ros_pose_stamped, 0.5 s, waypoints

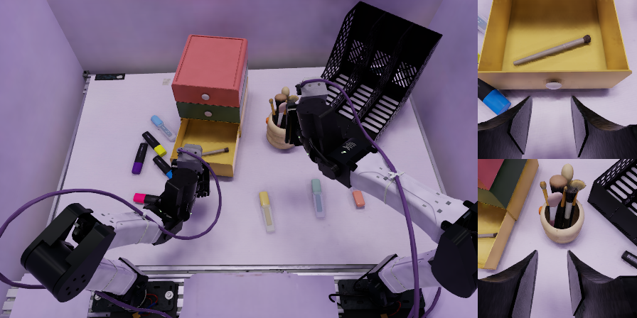R 367 -104 222, 90 16 -40, 15 -99 -5, 33. L 315 156 73, 93 -13 -35, -15 -99 -1, 44. Camera -184 20 942, 53 2 -85, -1 -100 -3
right_pose: {position: {x: 0.3668, y: -0.1040, z: 0.2217}, orientation: {x: -0.835, y: -0.050, z: -0.543, w: 0.065}}
right_gripper: {position: 0.0330}
left_pose: {position: {x: 0.3153, y: 0.1563, z: 0.0725}, orientation: {x: 0.818, y: -0.062, z: 0.570, w: 0.039}}
left_gripper: {position: 0.0440}

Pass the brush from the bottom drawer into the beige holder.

right_pose: {position: {x: 0.3667, y: -0.1038, z: 0.2217}, orientation: {x: -0.835, y: -0.050, z: -0.543, w: 0.065}}
right_gripper: {position: 0.0333}
left_pose: {position: {x: 0.3043, y: 0.1570, z: 0.0691}, orientation: {x: 0.846, y: -0.139, z: 0.515, w: 0.012}}
left_gripper: {position: 0.0443}
